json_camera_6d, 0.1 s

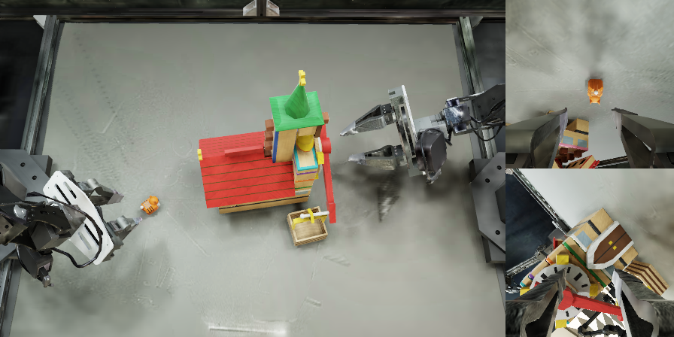R 166 -39 833, -93 23 28, 34 83 43, 44. L -205 68 797, 38 4 92, -66 -69 30, 45. Camera 839, 0 -38 -92
{"right": {"position": [0.166, -0.039, 0.833], "rotation": [0.134, -0.499, 0.856, 0.341, 0.834, 0.433], "gripper": 0.044}, "left": {"position": [-0.205, 0.068, 0.797], "rotation": [-0.648, 0.723, 0.238, -0.659, -0.689, 0.300], "gripper": 0.045}}

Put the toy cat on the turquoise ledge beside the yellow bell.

{"right": {"position": [0.168, -0.039, 0.834], "rotation": [0.135, -0.507, 0.852, 0.339, 0.831, 0.441], "gripper": 0.044}, "left": {"position": [-0.203, 0.064, 0.808], "rotation": [-0.639, 0.733, 0.233, -0.676, -0.680, 0.285], "gripper": 0.045}}
